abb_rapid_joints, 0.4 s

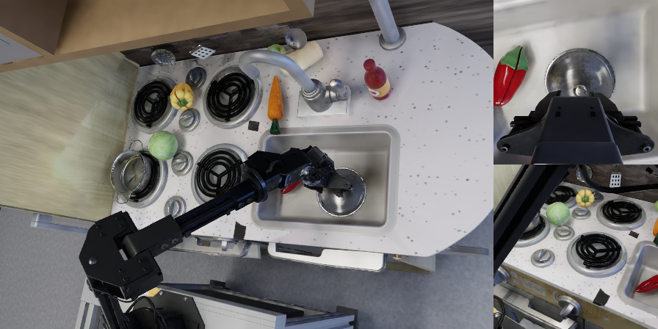R joints -39 43 -3 1 52 -33, 308 -246 51, -1 1 -100, -11 -99 -1, 30. Camera 180 -492 765, 19 50 -85, 17 -86 -47
MoveAbsJ [-39.4,42.7,-2.6,1.0,52.4,-32.5], vmax, fine, tool0;
g_MoveTo 29.6;

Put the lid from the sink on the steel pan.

MoveAbsJ [-39.5,42.4,-1.9,0.7,50.7,-32.5], vmax, fine, tool0;
g_MoveTo 30.3;
